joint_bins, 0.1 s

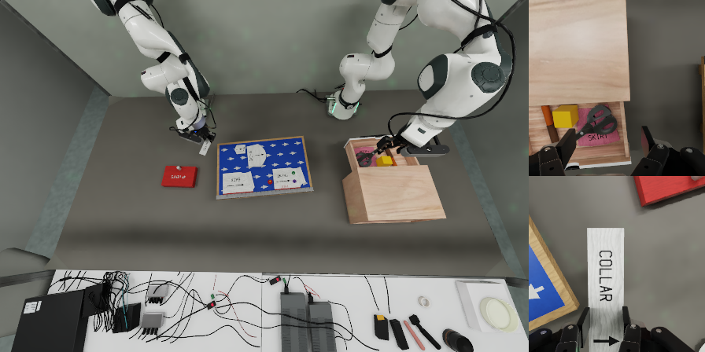R joints 19 -22 15 -158 7 132 49, 294 -326 174, -6 -3 -100, -34 -94 5, 37. L joints -12 -11 9 -115 2 104 -3, 502 505 395, 0 0 -100, 0 -100 0, 72. Camera 833 38 1054, -33 -4 -94, 0 100 -4

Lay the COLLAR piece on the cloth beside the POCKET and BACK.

132 131 124 133 126 126 104 1 128 128 128 128 128 128 128 207
